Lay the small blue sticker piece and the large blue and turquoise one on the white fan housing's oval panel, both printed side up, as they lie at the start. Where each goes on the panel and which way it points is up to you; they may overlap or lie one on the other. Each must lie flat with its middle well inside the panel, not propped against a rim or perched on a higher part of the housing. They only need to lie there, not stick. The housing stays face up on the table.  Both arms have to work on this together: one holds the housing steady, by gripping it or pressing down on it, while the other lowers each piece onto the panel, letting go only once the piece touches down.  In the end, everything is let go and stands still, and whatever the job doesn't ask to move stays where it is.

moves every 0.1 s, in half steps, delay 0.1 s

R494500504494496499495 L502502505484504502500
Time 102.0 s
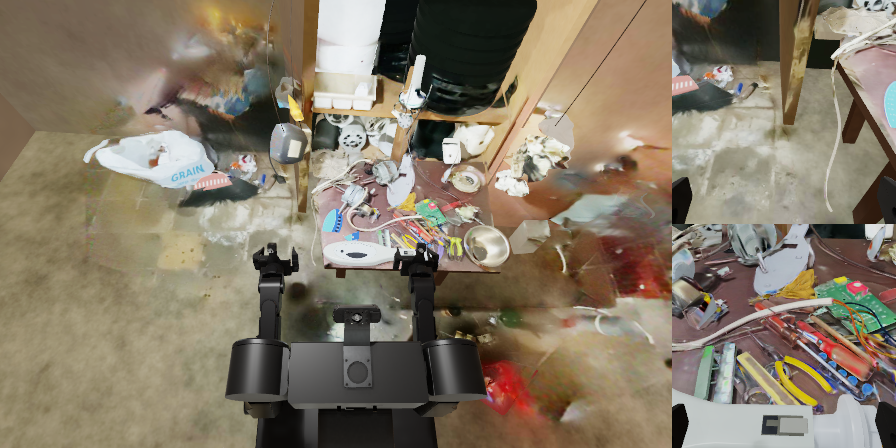C560 R568784393501538592600499499099e579794276 L453783392501536593600499499099e442794277

R483498508490492498495 L501498512468510503500
R479490513490492498495 L507480529469514501500
R479486517490490498495 L502470540473512506500
R475490517490488498495 L506482546468512508500
R480494515491490496495 L515494550464514506500
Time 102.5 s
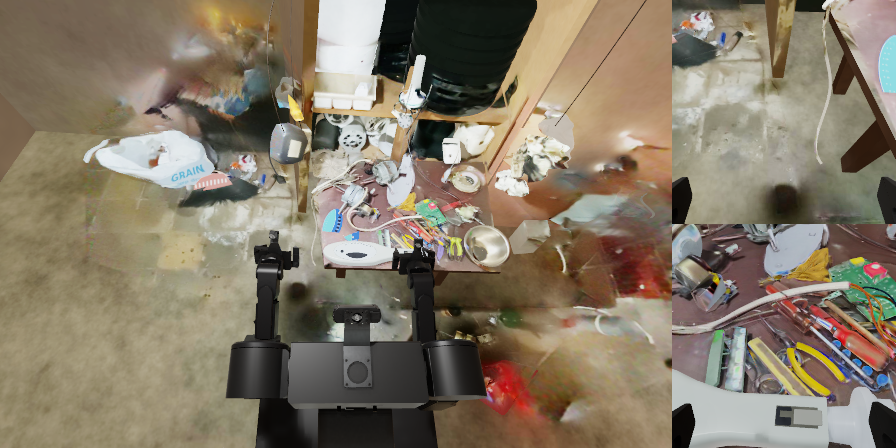C560 R565785393497549587600500503091e579794280 L455784395507562578600499492099e439792290

R480498515488490497495 L515492564466512507500
R480500515488488497495 L518494567465512509500
R482500516491488496495 L525500571464512508500
R485504513489490495495 L529500572465512509500e463430622
R490506509493492497495 L522502554476508505500e447434588
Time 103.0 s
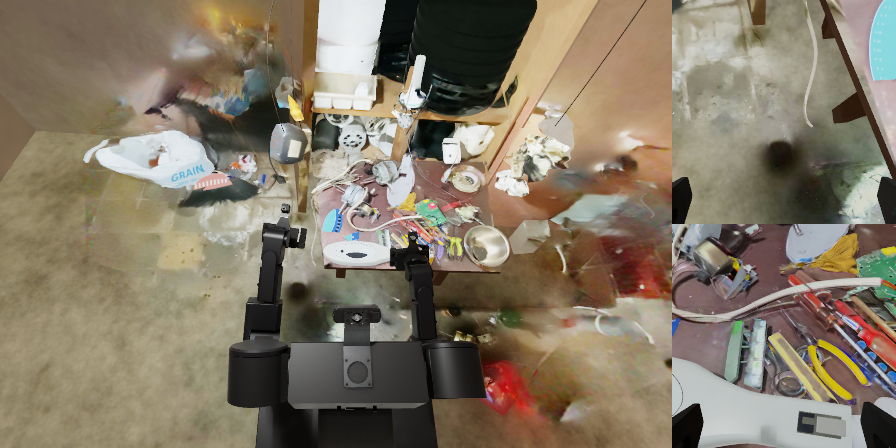C560 R561786396491558581599500511082e581793287 L463784408512584553598498481099e436783316

R491504511495494498495 L507506549478508514500
R492510507491492496495 L512510551471506511500
R490506509493492497495 L515508555474508519500e460390600
R494506508494494495495 L516494562479504517500
R495510506491492496495 L526510553474500510500
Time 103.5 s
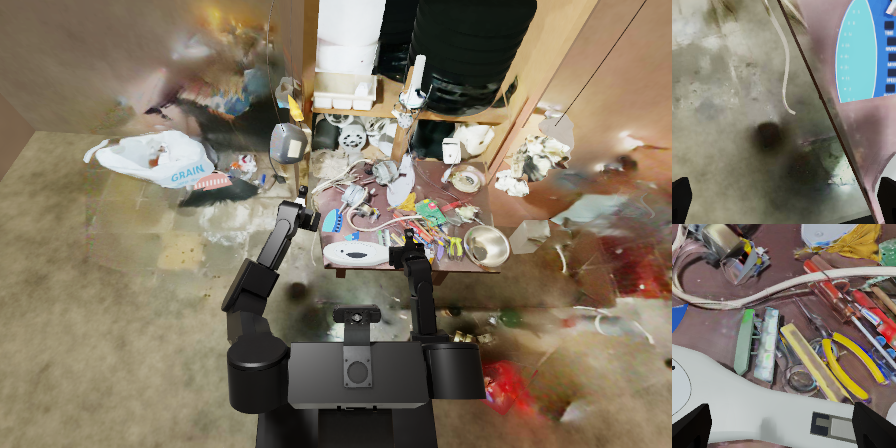C560 R559788397488564576599501515073e582793291 L473783421511593534596498473099e427762340

R494510508491492496495 L529520548473498512500
R499510508494492495495 L543518546476498509500e558426572
R498512505493492497495 L557514543480498506500e572432565
R501514503491492496495 L547514541483498510500
R500508504495496496495 L549524528489498506495
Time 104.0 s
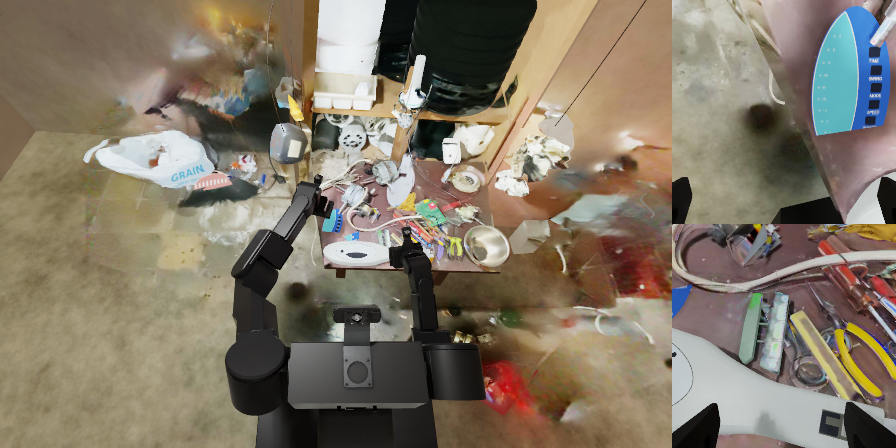C560 R558791397484570570598502520064e583792294 L484787431505599515596499473099e438746357

R501504507500498496495 L546532520495496502495
R498504504501498498495 L541532512
R498504504499498497495 L521520507e527476514
R501502503500498496495 L513512506e515476511
R501502503502498496495 L501508512504500506500
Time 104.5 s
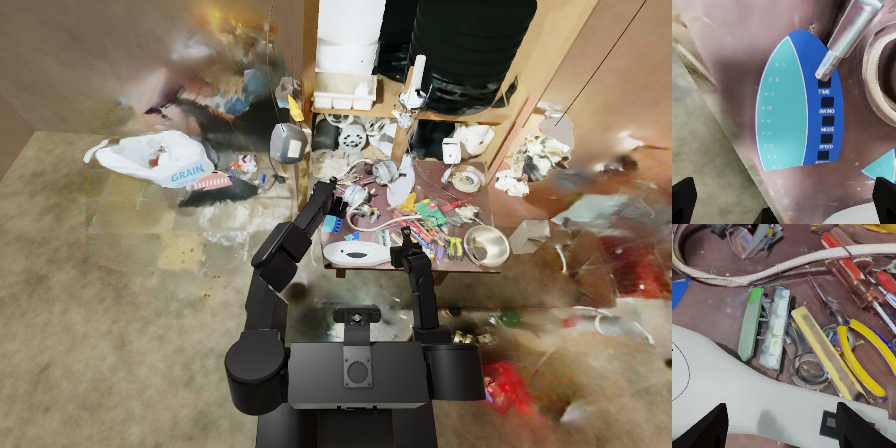C560 R558793397484571568598502521056e584792294 L496795433505599511596498473094e451741362

R499502502501498498495 L506514507
R499504502499498497495 L515516500
R500504500500498496495 L513512499
R499504502500498496495e516494503 L506512501
R499502502499498497495e518494504 L501510503e506484507
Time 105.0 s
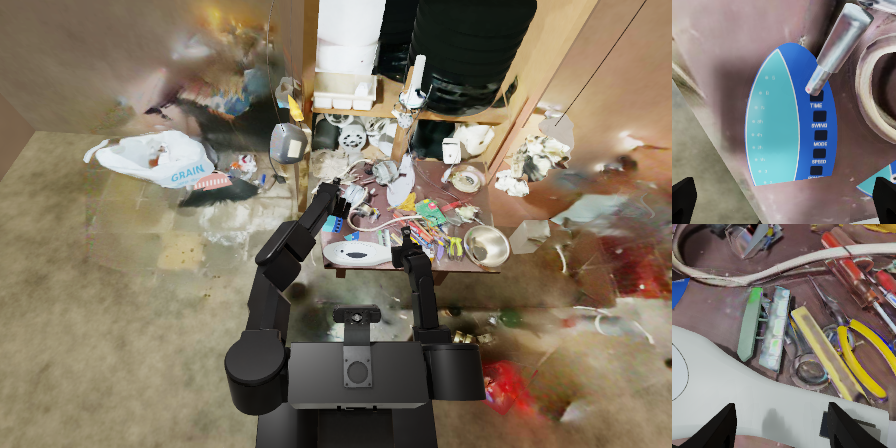C560 R558793397484571569598502521047e584792294 L498797434504599512596499473094e454740363

R502502501500498496495 L499512502e506484507
R501500503501498498495 L489512504
R499500502502498496495 L489500510
R501500503502498496495 L492496507
R502500501499498497495 L495494506
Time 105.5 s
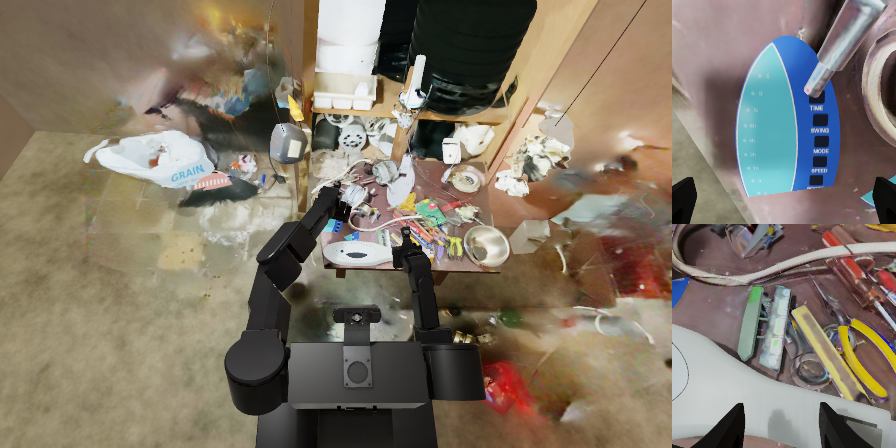C560 R558793397484571569598502521038e585791294 L499801433504599511596499474094e455740363

R502502501499498497495 L497492507
R501500503502498496495 L498492505
R501500503502498496495 L498492505
R502502501500498496495 L497492507
R502502501500498496495 L498492505
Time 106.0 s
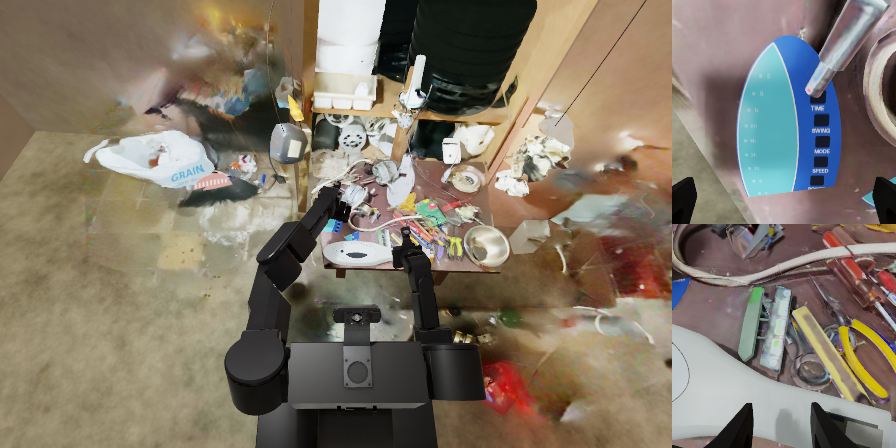C560 R558793397484571569598502521029e585791294 L499802433504599511596499474094e455740363

R502500501499498497495 L498492505
R502500501499498497495 L498492505
R501500503502498496495 L497492507
R503498503502498496495 L499492506
R504500502500498496495 L498492505
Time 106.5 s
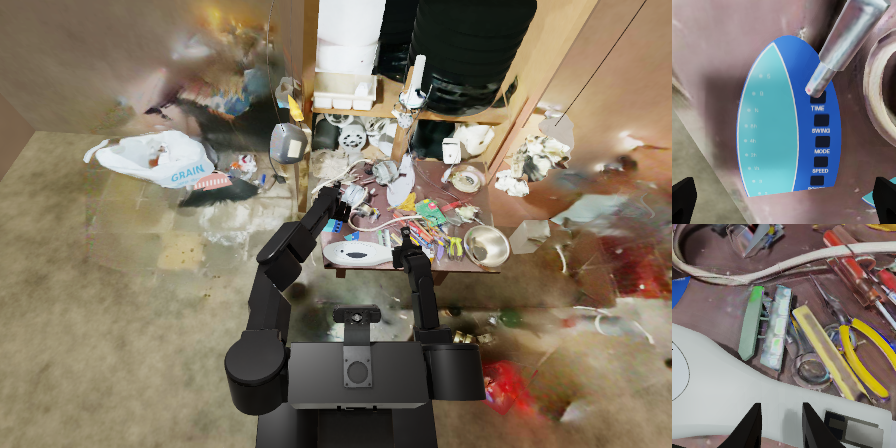C560 R558793397484571568598502521020e585791294 L499802433504599511596499474094e455740363

R502500501502498496495 L498492505
R501500503501498498495 L498492505
R502502501499498497495 L498492505
L498492505
L498492505
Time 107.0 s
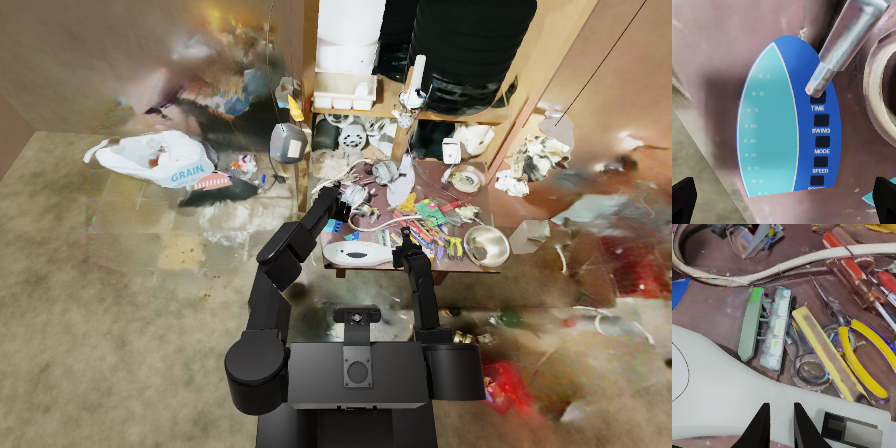C560 R558793397483571569598502521012e585791294 L499801433504599511596499474094e455740363

L498494505
L498496505
hold
R497498503
hold
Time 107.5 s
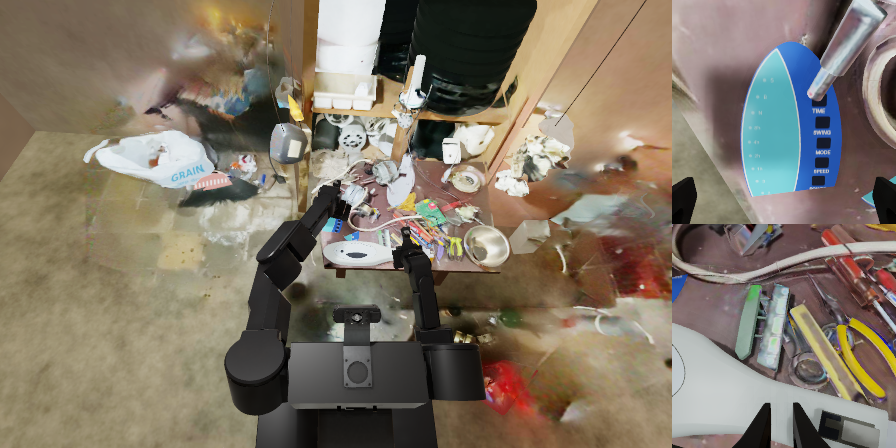C560 R558793397484571568598501522011e586791294 L498800434504599512596500474094e455739363

hold
hold
hold
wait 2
R502506501 L505520498
R502512501 L509538500
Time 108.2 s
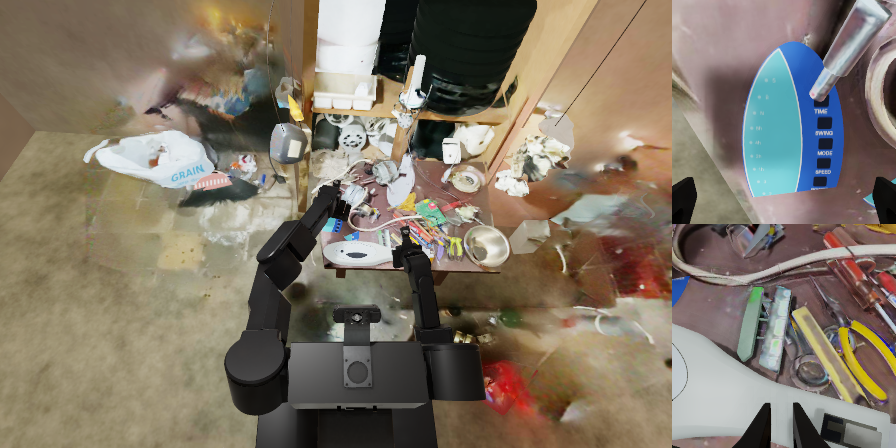C560 R558793398484571568598501522011e586791295 L498801434504599512596500474094e456739363

R501518498 L509546495497502501500
R502518496 L504542491
R501522494 L494532493
R502526495 L492524494
R501528492 L494522493
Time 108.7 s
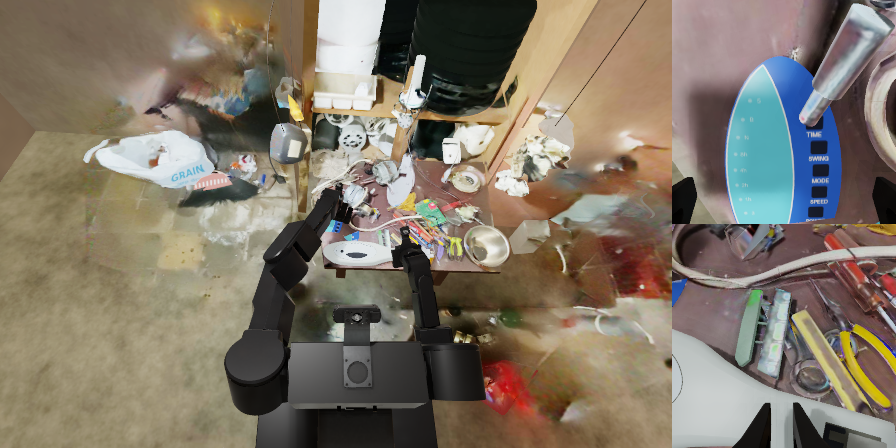C560 R558795399483570569597501522011e586791295 L500806435503599514596500472094e460739363

R503532488 L501520492
R503530488 L501520492
R502526490 L500518491
R502524490 L498520490
R502522490 L497524492
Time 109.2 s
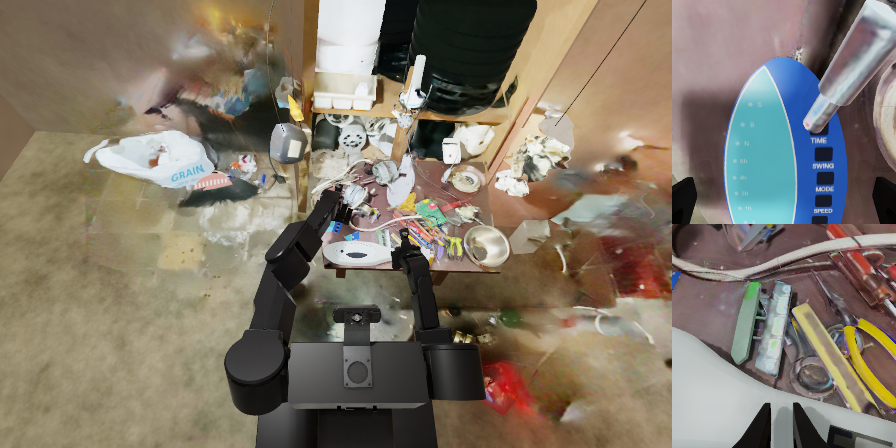C560 R558798399483570569597502522011e586791294 L500808436503599514596501472094e462739363

R503520488 L498522490e506498501
R503518488 L500518489
R502514490 L493510497
R502514490 L493506497
R502514490 L495506498
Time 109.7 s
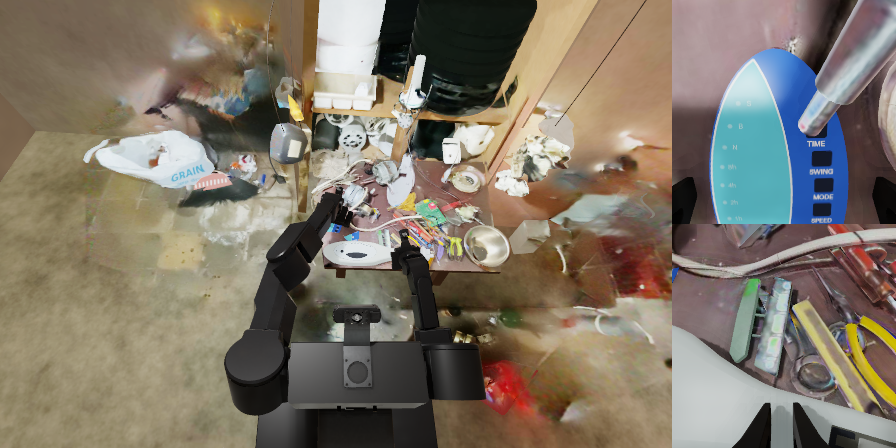C560 R558799399483570569597502522011e586791293 L500811434504599512596500472094e462739363

R502512490 L497506497
R501510492 L497506497
R502506496 L497504497
R502506496 L497504497
R502506496 L497504497
R501506494 L497504497
R502506495 L497506497
R500506496 L496506498
R502506496 L497506497
R500506496 L497504497
R502506496 L497504497
R502506496 L497504497
R501512494 L497504497500500500495
R501518494 L496506498500500500495
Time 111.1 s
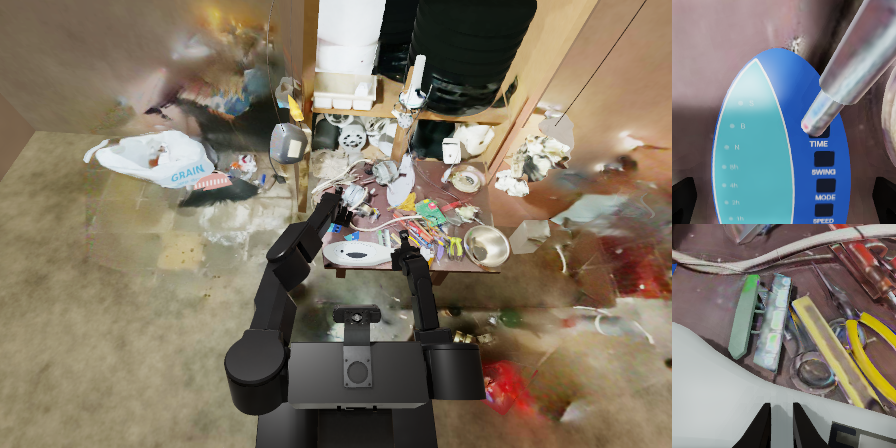C560 R558800399483570569597501522011e586791293 L500811434504599512596500473093e462739363

R501524492 L497506497498500499495
R500528489 L497506497498500499495
R502528490 L497506497498500499495
R500528489494500499500 L497504497500498500495
R500528489494500499500 L496504498500498500495
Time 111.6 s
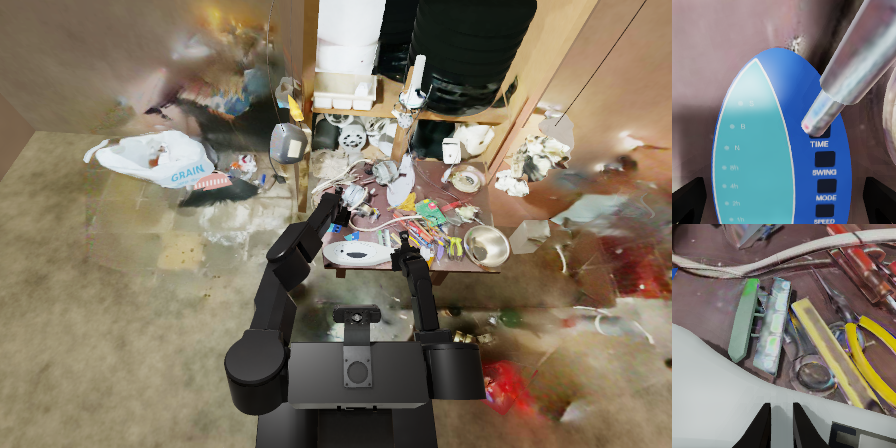C560 R558800399483568571597501522011e586791292 L500811434504599512596500472083e462739363

R502528490492502499500 L499504497498500499495
R502528490492502499500 L499504497498500499495
R500526489492500499500 L499504497500500500495
R500526489491500500500 L499504497500500500495
R500526489491500500500 L500504496498500499495
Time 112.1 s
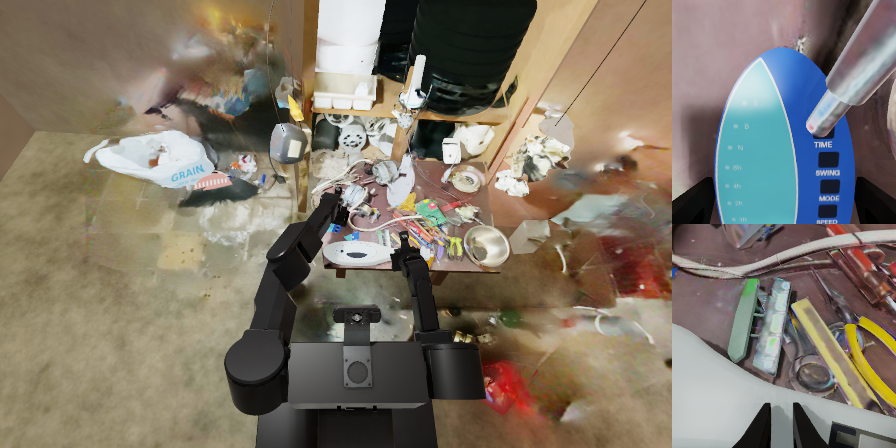C560 R558800399483568571597500522011e586791292 L500811434503599512596500473073e463739363

R502526490493502501500 L500504496498500499495
R502526490494502499500 L501504498500500500495
R500526489491500500500 L501504498500500500495
R500526489491500500500 L500504496498500499495
R502526490491502500500 L500504496498500499507
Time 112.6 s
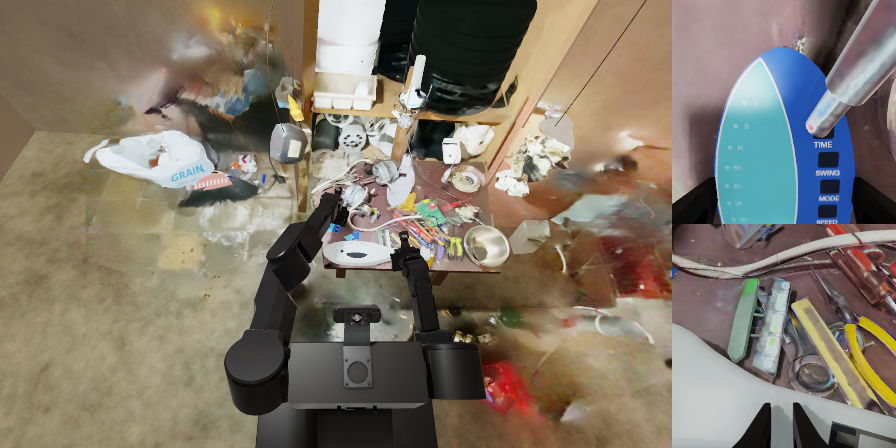C560 R558800399484568571597500522011e586791292 L500811434503599512596500473071e463739363

R502526490494502499500 L501504498
R500526489493500501500 L499504497
R500526489491500500500 L488500492
R502526490491502500500 L477498488
R502526490491502500500 L472496485
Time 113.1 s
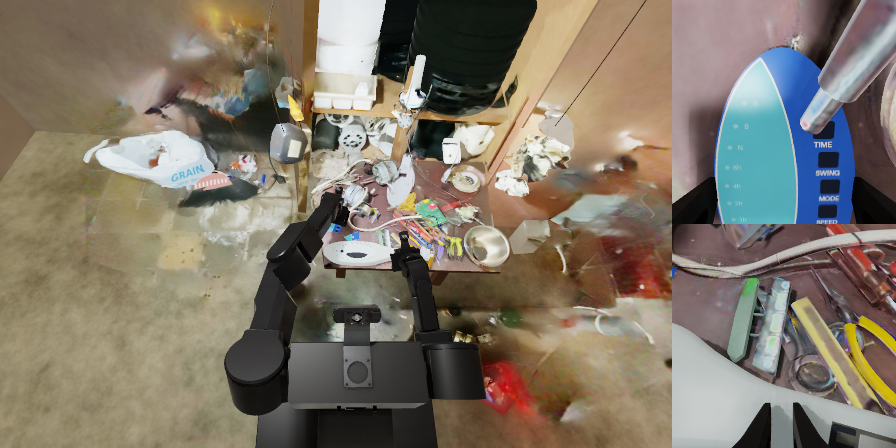C560 R558800399484568571597500522011e586791292 L501810434504599512596500472071e461739363

R500526491493500501500 L453506479
R500526491493500501500 L458498477
R502526490491502500500 L472486479
R502526490491502500500 L486466483
R500526491493500501500 L490452483
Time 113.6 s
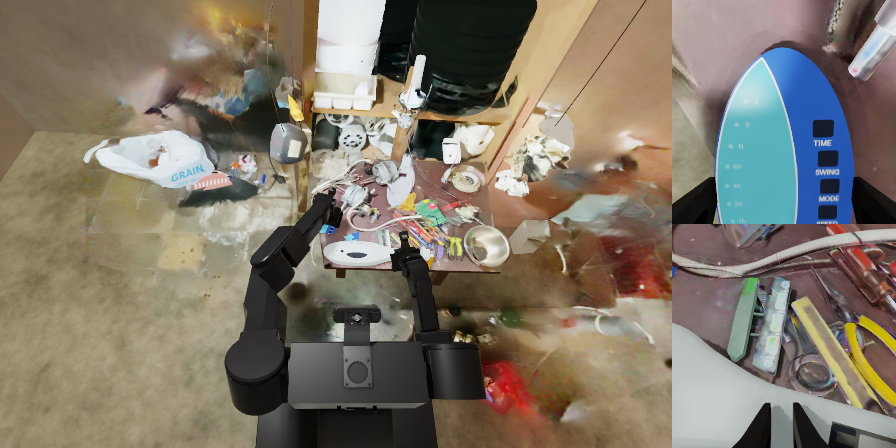C560 R558800399484568571597500522011e586791292 L494807430504599511596500473071e450741361

R500526491493500501500 L494450484503518499500
R502526490493502501500 L498452486503532497500e451472502
R502526490491502500500 L504460482503536499500e456468505
R500526491491500500500 L503456484507538503500
R500526491493500501500 L516466474504536500500
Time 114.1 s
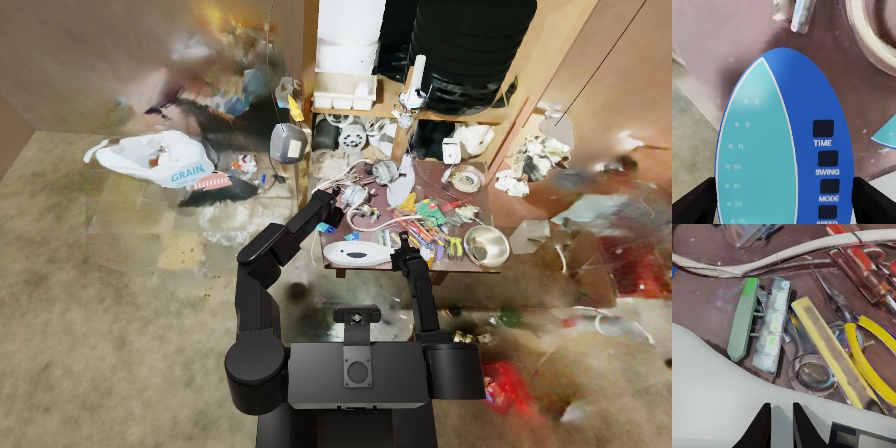C560 R558800399484568571597500522011e586791292 L495797426507599510588499453071e442738361

R502526490493502501500 L520478465501536498500
R502526490491502500500 L521484463501538498500e477474503
R500526491493500501500 L520484465503536499500e480466506
R500526491493500501500 L513484471505536504500
R502526490491502500500 L522488466501536498500
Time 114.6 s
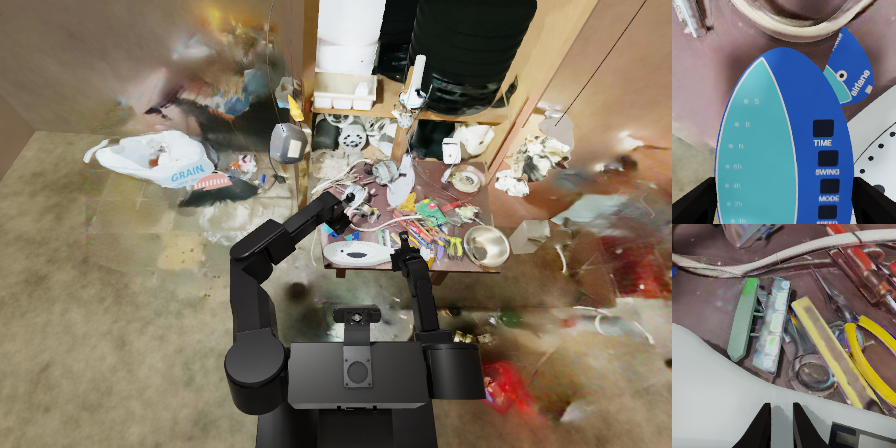C560 R558800399484568571597500522011e586791292 L503792418511599509568499427071e438733363

R502526490491502500500 L524498460499538497500
R500526491493500501500 L523500464500536500500e498476505
R500526491493500501500 L522500466500536500500e502470510
R502526490491502500500 L520496470504538502500
R502526490491502500500 L526502466501536498500
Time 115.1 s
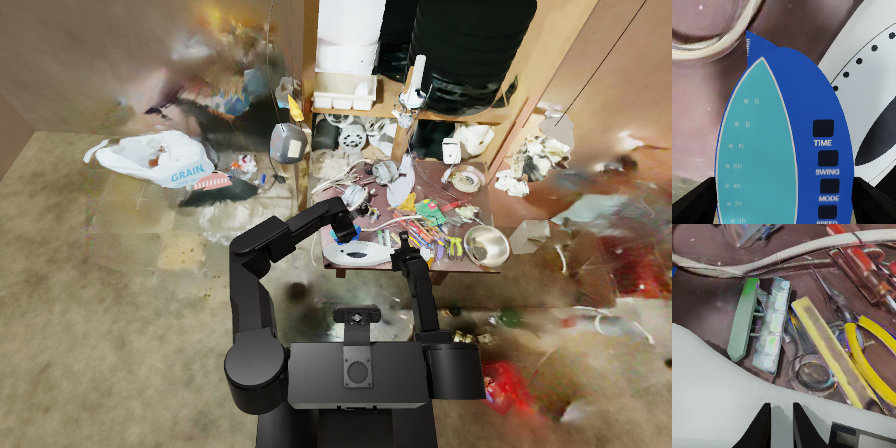C560 R558800399484568571597500522011e586791292 L510791410514599505540499408071e439728364

R500526491493500501500 L529512460500536500500
R500526491493500501500 L532514464500536500500
R502526490491502500500 L540514463501538498500e528486510
R502526490491502500500 L532520473503536499500e531486509
R500526491493500501500 L515524485502530501500
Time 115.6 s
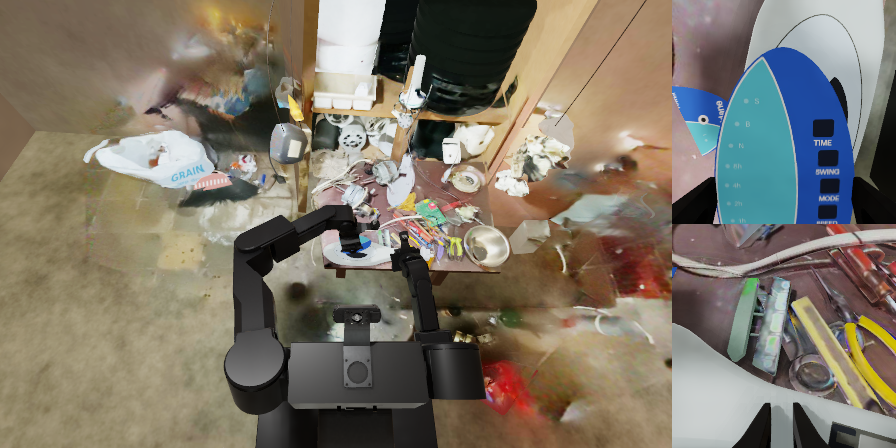C560 R558800399484568571597500522011e586791292 L518794401518598500507499400071e443727365

R500526491493500501500 L505524494499520502500
R502526490491502500500 L501526498499508502500
R502526490491502500500 L500524500
R500526491493500501500 L496522498
R500526491493500501500 L497522497
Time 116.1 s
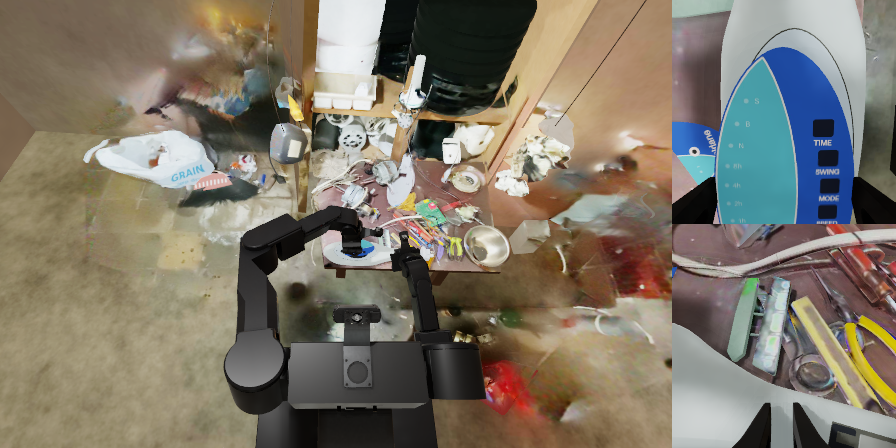C560 R558800399484568571597500522011e586791292 L520797401518598499495500400071e447726366

R502526490493502501500 L499526493
R502526490491502500500 L500528489
R500526489491500500500 L498530490
R500526491493500501500 L498524490
R501526492493502501500 L497516492
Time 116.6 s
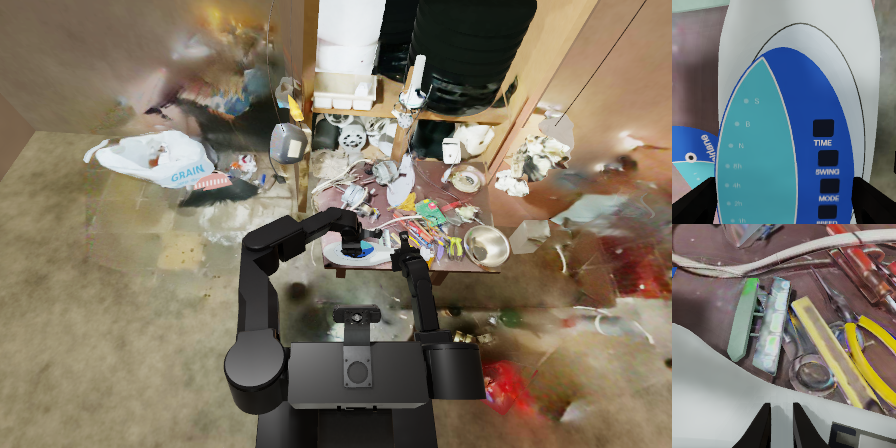C560 R558800399484568571597500522011e586791292 L520800401518598500494501400071e448727366

R501526492493502501500 L500512491
R500526489491500500500 L499510493
R500526489491500500500 L499512493
R501526492493502501500 L499510493
R502526490493502501500 L499510493
R500526489491500500500 L500510491
R500526489491500500500 L499510493
R501526492493502501500 L500510491
R501526492493502501500 L500510491
R500526489493500501500 L500510491
R500526489493500501500 L500510491
R502526490491502500500 L500510491
R502526490492502499500 L499510493
R500526491493500501500 L500506496
R500526491493500501500
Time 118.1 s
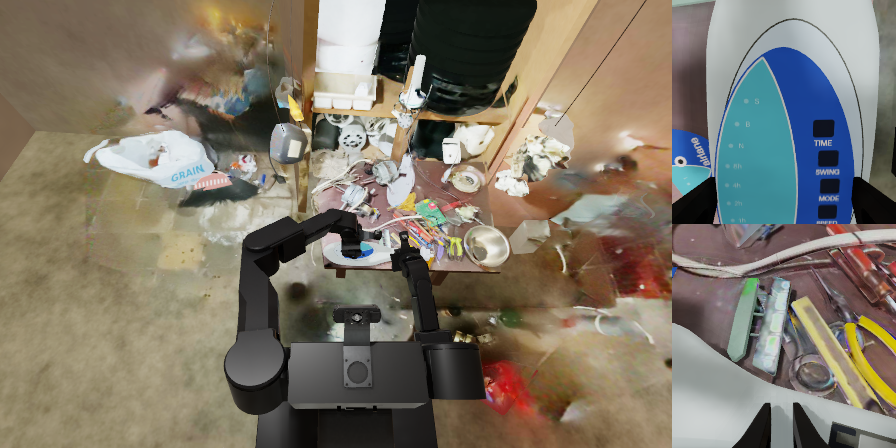C560 R558800399484568571597500522011e586791292 L520802400517598499495500400071e448728366

R500526489491502500500
R502526490491502500500 L501504498
R500526491493500501500 L501508498
R500526491493500501500 L499510497
R502526490491502500500 L499510497
R502526490491502500500 L499510497
R500526491493500501500 L499508497
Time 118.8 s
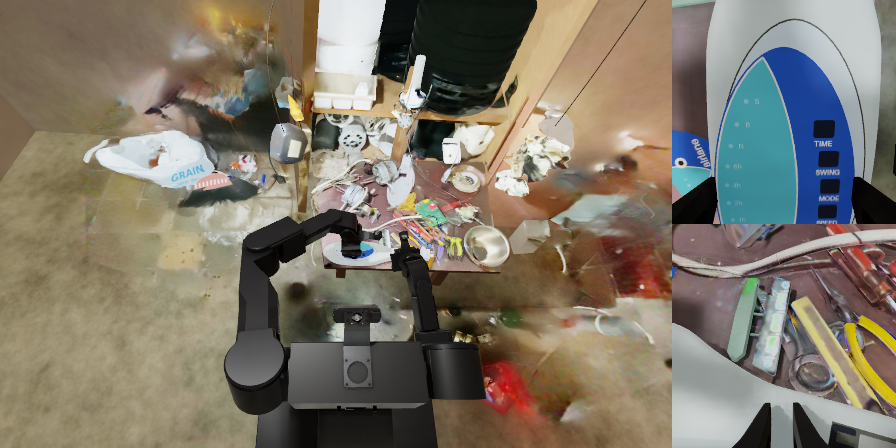C560 R558800399484568571597500522011e586791292 L520802400518598499494500400071e448728366

R500526491493500501500 L499508497
R502526490491502500500 L499508497
R502526490491502500500 L499508497
R500526491493500501500 L499508497
R500526491493500501500 L499506497
R502526490491502500500 L499506497
R502526490491502500500 L499506497
R500526491493500501500 L499506497
R500526491493500501500 L499506497
R502526490491502500500 L499506497
R502526490491502500500 L499506497
R500526491493500501500 L499506497499498502514
R500526491493500501500 L499506497
R502526490491502500500 L498500499
R502526490491502500500 L496496498498502499496
R500526491493500501500 L493476506
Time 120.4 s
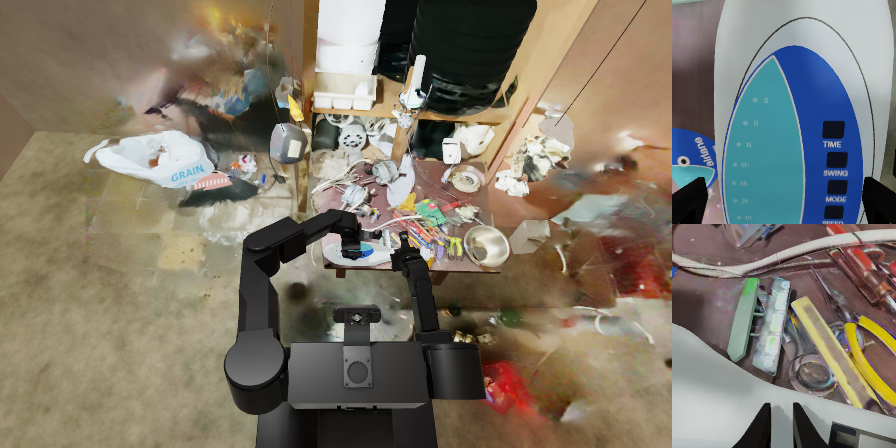C560 R558800399484568571597500522011e586791292 L520803401517599500496500400082e449728366

R500526491493500501500 L489454515
R501526492493502501500 L488438536502486501495
R502526490491502500500 L491426555505472504495
R500526491493500501500 L498436569505466504495
R500526491493500501500 L500452574505466502495
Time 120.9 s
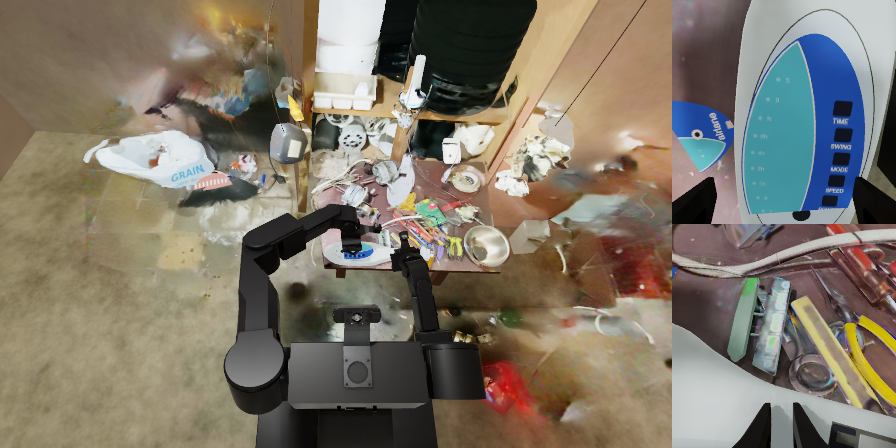C560 R558800399484568571597500522011e586791292 L518797404513599498506497400072e450726367

R502526490491502500500 L510478570503466503495
R502526490491502500500 L517488560501472503495
R500526491493500501500 L514490548502478501495
R500526491493500501500 L509494535503480499495
R502526490491502500500 L504500526503482499495
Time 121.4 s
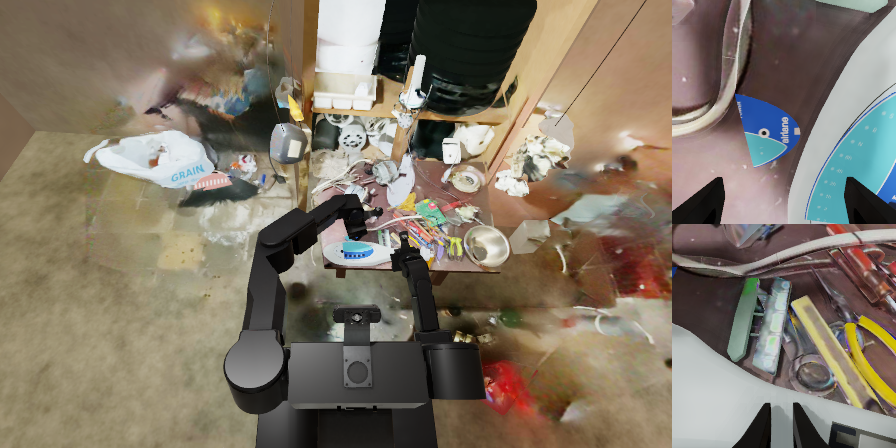C560 R558800399484568571597500522011e586791292 L519797416508600501529499404063e459724368

R502526490491502500500 L507502518500484500495
R500526491493500501500 L513502510500488500495
R500526491493500501500 L510504507501490498495
R502526490491502500500 L507504508501492498495
R502526490491502500500 L502504510501494498495e513490501
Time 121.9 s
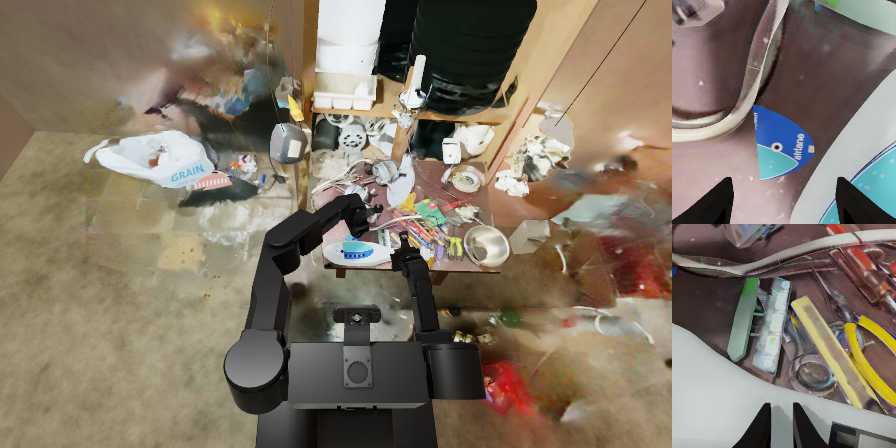C560 R558800399484568571597500522011e586791292 L521800418506600502539500408053e463725368

R500526491493500501500 L503502508501496498495e513488501
R500526491493500501500 L496496509502500501495
R502526490491502500500 L499488513503500499495
R502526490491502500500 L500486511503498499495
R500526491493500501500 L502484510503500499495
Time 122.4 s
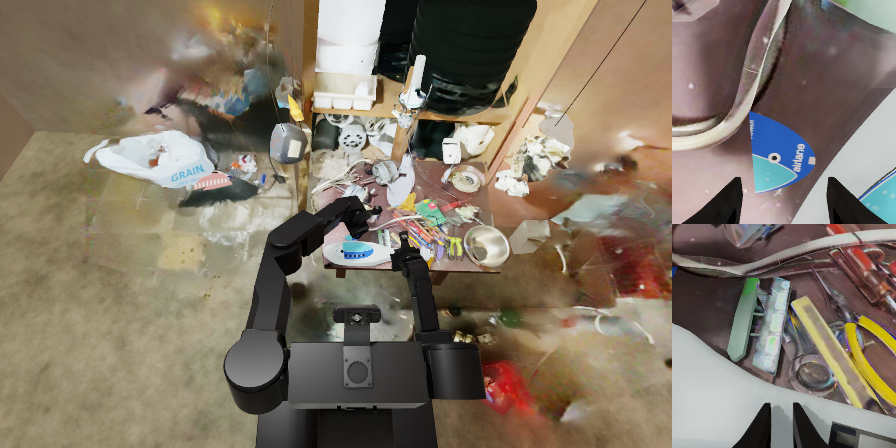C560 R558800399484568571597500522011e586791292 L521803418507600501541498409044e465726367

R500526491493500501500 L503484508503500499495
R502526490491502500500 L503484508503500499495
R502526490491502500500 L503484508503500499495
R500526491493500501500 L503484508503500499495
R500526491493500501500 L503484508503502499495
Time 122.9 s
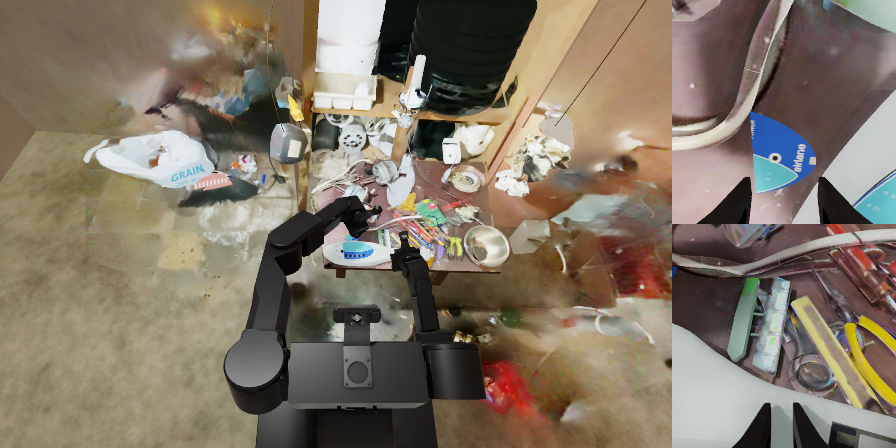C560 R558800399484568571597500522011e586791292 L521803418506600501542499409034e465726367

R502526490491502500500 L503482508503502499495
R502526490491502500500 L505482509503500499495
R500526491493500501500 L505484509503500499495
R500526491493500501500 L503484508503500499495
R502526490491502500500 L502484510503500499495
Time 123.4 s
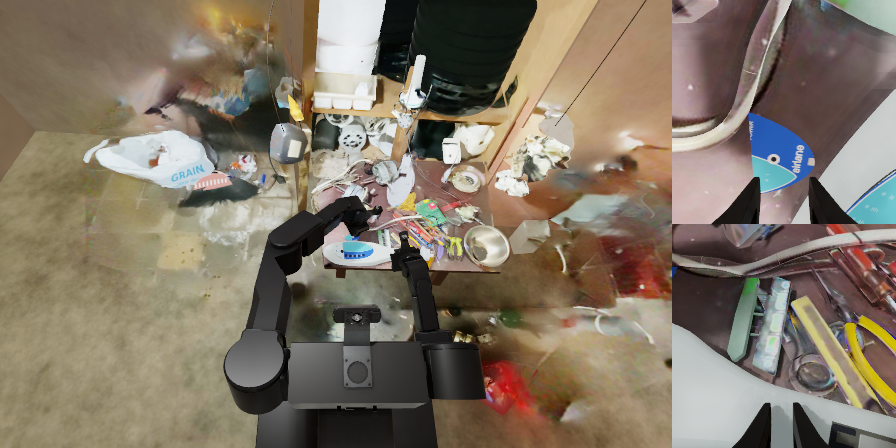C560 R558800399484568571597500522011e586791292 L521803418506600501541499409024e465726367

R502526490491502500500 L500484509
R500526491493500501500 L500484509
R500526491493500501500 L500484509
R502526490491502500500 L500484509
R502526490491502500500 L503512508
R500526491493500501500 L504540506501498498500
R500526491493500501500 L503538503
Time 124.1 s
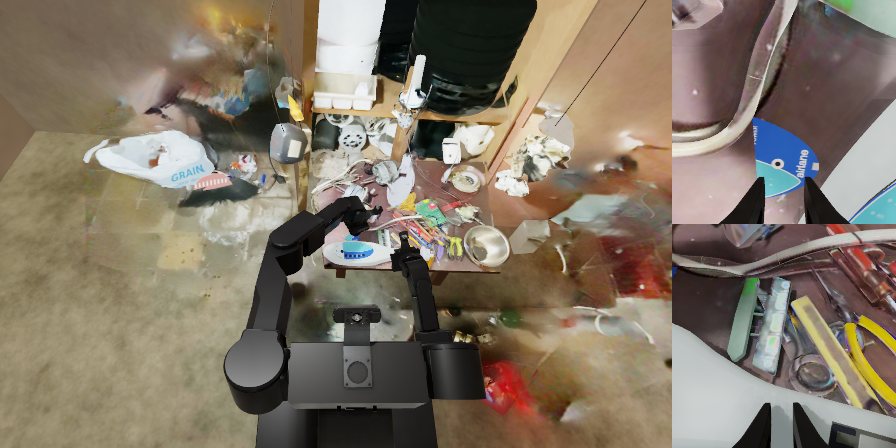C560 R558800399484568571597500522011e586791292 L522805419507600503541500409021e467726367

R502526490491502500500 L497526501
R502526490491502500500 L495504511
R500526491493500501500 L494496513
R500526491493500501500 L494496513
R502526490491502500500 L495496511
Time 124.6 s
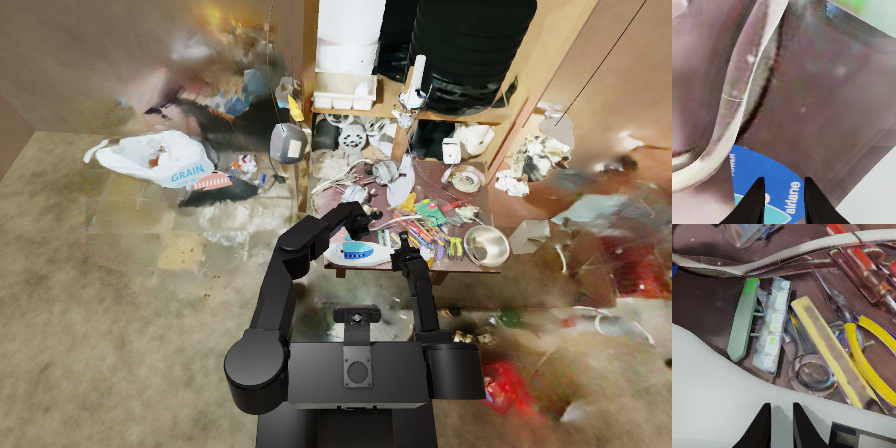C560 R558800399484568571597500522011e586791292 L522811418507600501542498409021e471729366

R502526490491502500500 L493504510
R500526491493500501500 L493512510
R500526491493500501500 L479512508
R502526490491502500500 L465512504
R502526490491502500500 L459510504
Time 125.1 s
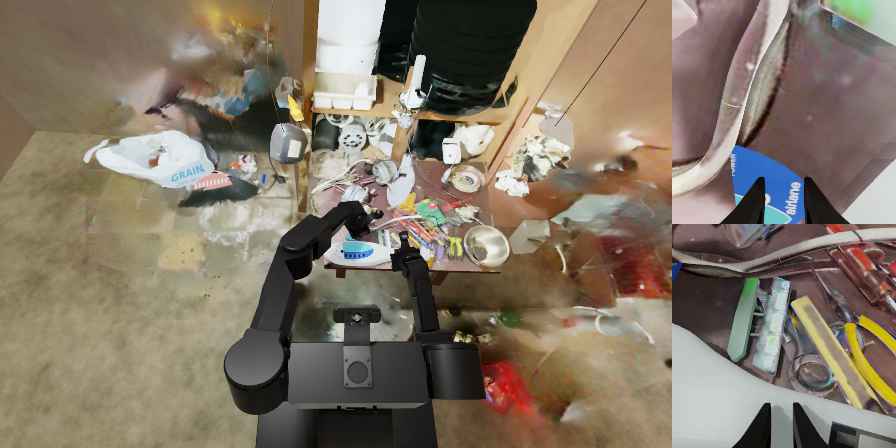C560 R558800399484568571597500522011e586791292 L523811419508600502541499409020e473729366

R500526491493500501500 L448510508
R500526491493500501500 L442510511
R502526490491502500500 L433510518500494504500
R502526490491502500500 L427510522500494504500
R500526491493500501500 L421510526499492506500
